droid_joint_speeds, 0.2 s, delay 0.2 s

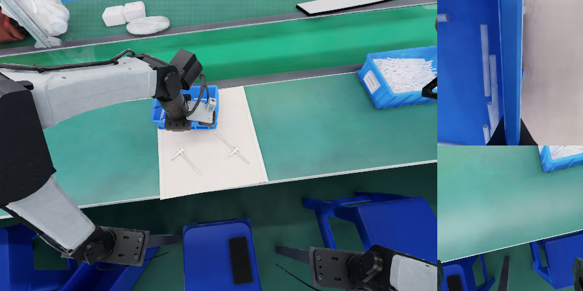R joints -12 78 98 -83 -6 -10, 281 -353 300, 45 1 -89, -1 -100 -1, 98. L joints -26 111 77 -48 -5 60, 351 153 37, 16 3 -99, -99 -7 -16, 4. Camera 49 -4 556, 41 8 -91, 9 -100 -5

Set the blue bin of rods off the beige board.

[0.26, -0.10, -0.23, 0.17, 0.13, 0.25, 0.41, 0.00, -0.04, 0.20, -0.29, 0.03, -0.01, 1.00]
